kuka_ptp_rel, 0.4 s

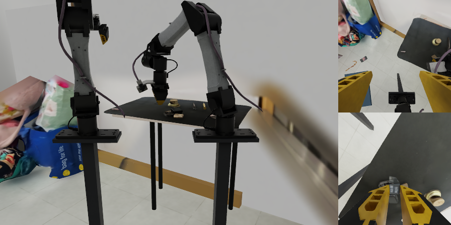R joints 40 108 77 -55 1 -62, 281 0 63, 7 4 -100, 98 21 8, 19. L joints 14 76 98 -83 7 12, 273 277 319, 49 0 -87, 1 -100 0, 94. Camera -806 -43 312, 96 0 -27, 0 -100 0

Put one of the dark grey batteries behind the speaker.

R: PTP_REL {A1 -5.44, A2 2.06, A3 4.52, A4 0.71, A5 1.06, A6 7.81}
R: GRIP(14.0)
